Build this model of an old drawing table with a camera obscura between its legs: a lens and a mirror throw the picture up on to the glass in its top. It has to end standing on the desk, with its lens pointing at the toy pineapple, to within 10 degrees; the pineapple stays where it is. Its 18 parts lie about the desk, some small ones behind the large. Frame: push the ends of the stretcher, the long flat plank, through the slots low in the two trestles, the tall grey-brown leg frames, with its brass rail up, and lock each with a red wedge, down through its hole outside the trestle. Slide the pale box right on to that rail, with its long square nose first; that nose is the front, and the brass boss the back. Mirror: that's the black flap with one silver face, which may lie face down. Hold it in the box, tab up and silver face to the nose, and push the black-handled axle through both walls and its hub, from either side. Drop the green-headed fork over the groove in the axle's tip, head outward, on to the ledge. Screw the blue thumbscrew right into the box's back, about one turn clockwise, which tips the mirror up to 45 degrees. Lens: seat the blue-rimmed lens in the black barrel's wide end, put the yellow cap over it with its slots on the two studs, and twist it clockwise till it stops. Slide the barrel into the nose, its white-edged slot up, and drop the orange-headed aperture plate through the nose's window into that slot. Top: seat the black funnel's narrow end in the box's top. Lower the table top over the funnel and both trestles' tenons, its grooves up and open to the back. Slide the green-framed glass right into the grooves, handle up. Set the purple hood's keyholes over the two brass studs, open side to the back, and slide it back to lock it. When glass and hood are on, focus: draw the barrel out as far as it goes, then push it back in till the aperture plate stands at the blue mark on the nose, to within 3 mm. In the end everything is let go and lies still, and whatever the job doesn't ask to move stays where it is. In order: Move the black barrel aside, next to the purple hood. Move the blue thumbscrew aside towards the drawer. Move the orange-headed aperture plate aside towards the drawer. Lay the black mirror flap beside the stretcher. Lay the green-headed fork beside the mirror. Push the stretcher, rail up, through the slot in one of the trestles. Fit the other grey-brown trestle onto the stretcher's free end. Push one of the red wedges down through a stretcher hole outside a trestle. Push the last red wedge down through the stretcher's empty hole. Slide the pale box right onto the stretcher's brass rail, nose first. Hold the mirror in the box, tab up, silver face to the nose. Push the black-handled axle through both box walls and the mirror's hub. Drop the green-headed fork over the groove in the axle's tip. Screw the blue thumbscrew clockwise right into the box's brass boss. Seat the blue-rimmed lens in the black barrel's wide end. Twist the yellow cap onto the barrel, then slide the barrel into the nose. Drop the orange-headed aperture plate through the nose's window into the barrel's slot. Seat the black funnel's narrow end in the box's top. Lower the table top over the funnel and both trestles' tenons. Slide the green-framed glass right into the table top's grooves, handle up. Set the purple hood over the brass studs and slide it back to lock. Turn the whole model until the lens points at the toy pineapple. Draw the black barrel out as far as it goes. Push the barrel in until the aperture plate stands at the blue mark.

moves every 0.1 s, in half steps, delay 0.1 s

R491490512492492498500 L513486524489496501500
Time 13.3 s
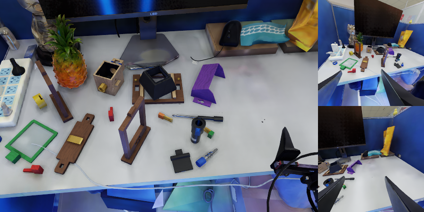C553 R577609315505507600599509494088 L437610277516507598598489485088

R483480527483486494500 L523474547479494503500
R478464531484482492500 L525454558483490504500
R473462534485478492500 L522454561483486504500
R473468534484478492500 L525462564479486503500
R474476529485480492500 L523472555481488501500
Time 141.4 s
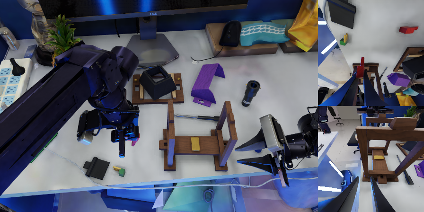C553 R549639316408538501502500600027 L492634327527596502495499600012

L554504507500506469490
L556502508500506467490
L544500507501506473490
L536504505500506477490
L534504505500506477490
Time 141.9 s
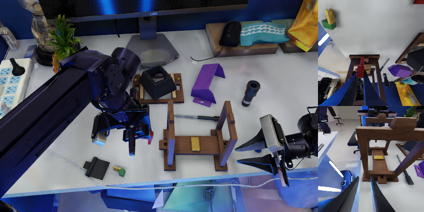C553 R549639316408538501502500600027 L499634328541591502498499600012

L534504505500506477490
L532504504499504479490
L532502504499504479490
L530502504499506479490
L528502503499504481490
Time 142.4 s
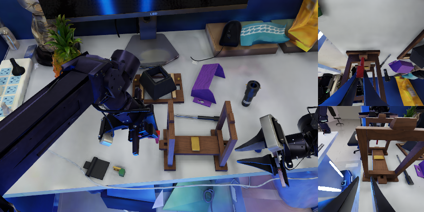C553 R549639316408538501502500600027 L503635329550586501500498600012

L520502501497504487490
L516502500499502489490
L515500498498502491490
L515498500498502491490
L515492500498502491490
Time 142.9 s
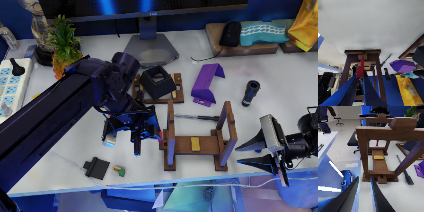C553 R549639316408538501502500600027 L504635329553585501501498600012

L515496500498502491490
L509500498498502493490
L506500500
hold
hold
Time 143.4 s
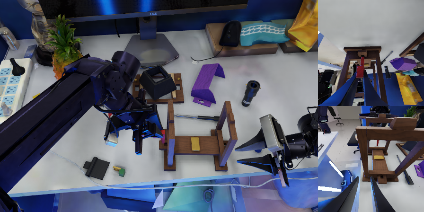C553 R549639316408538501502500600027 L505635329555583500502499600012

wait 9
L504506499500500502490
L509508498499500504490
L509508498
L507502498
hold
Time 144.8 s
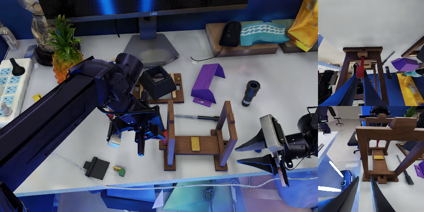C553 R549639316408538501502500600027 L507636328555583498503500600012

hold
hold
hold
hold
hold
hold
